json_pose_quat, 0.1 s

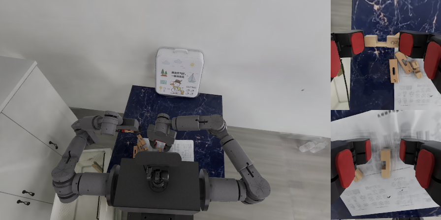R 351 21 23, 2 5 -100, -25 -97 -5, 70. L 420 231 135, 28 -3 -96, -7 -100 0, 44. Camera -156 -29 1333, 54 2 -84, 4 -100 1
{"right": {"position": [0.351, 0.021, 0.023], "rotation": [0.026, -0.992, 0.126, -0.005], "gripper": 0.070}, "left": {"position": [0.420, 0.231, 0.135], "rotation": [0.008, 0.989, -0.037, 0.142], "gripper": 0.044}}

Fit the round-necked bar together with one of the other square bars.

{"right": {"position": [0.350, 0.022, 0.020], "gripper": 0.051}, "left": {"rotation": [0.008, 0.989, -0.037, 0.143], "gripper": 0.034}}
